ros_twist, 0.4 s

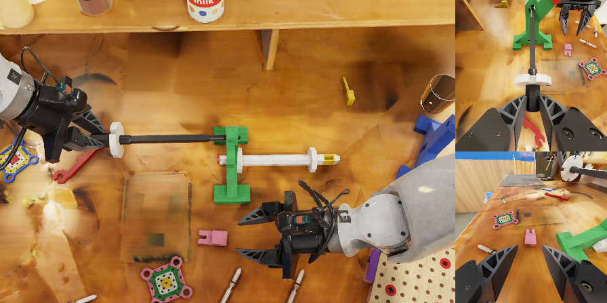R 263 -3 38, 10 85 -52, 99 -12 0, 45. L 425 253 129, 0 -49 -87, -100 1 -1, 24. Camera 94 39 784, 42 -1 -91, -4 -100 0

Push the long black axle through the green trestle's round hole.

right_twist: {linear: {x: 0.000, y: 0.000, z: 0.000}, angular: {x: 0.00, y: 0.00, z: 0.00}}
right_gripper: {position: 0.046}
left_twist: {linear: {x: 0.001, y: -0.016, z: -0.001}, angular: {x: 0.00, y: 0.00, z: 0.00}}
left_gripper: {position: 0.000}
